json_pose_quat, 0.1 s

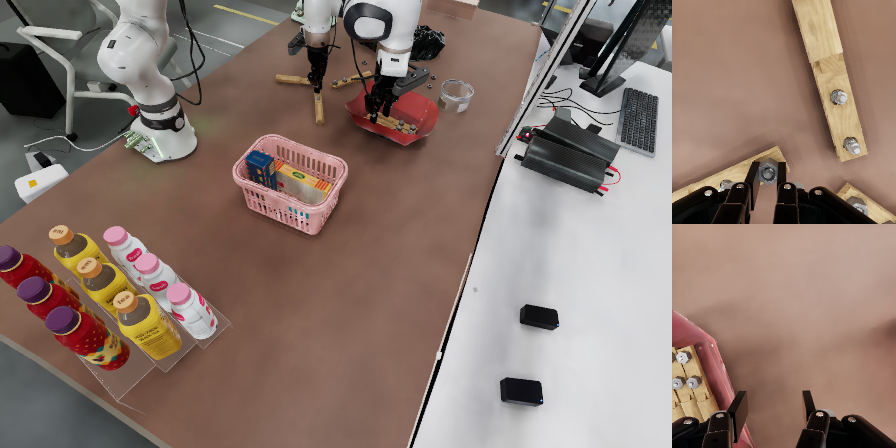R 598 -248 180, -1 0 -100, -37 -93 1, 50. L 271 -25 38, 2 1 -100, -8 100 1, 19. Camera 847 -1137 852, -22 55 -80, 89 45 6
{"right": {"position": [0.598, -0.248, 0.180], "rotation": [0.003, 0.982, -0.187, -0.003], "gripper": 0.050}, "left": {"position": [0.271, -0.025, 0.038], "rotation": [0.011, -0.042, 0.999, 0.005], "gripper": 0.019}}

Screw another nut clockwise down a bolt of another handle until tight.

{"right": {"rotation": [0.003, 0.982, -0.188, -0.002]}, "left": {"position": [0.262, -0.014, 0.031], "rotation": [0.003, 0.247, 0.969, 0.009], "gripper": 0.000}}
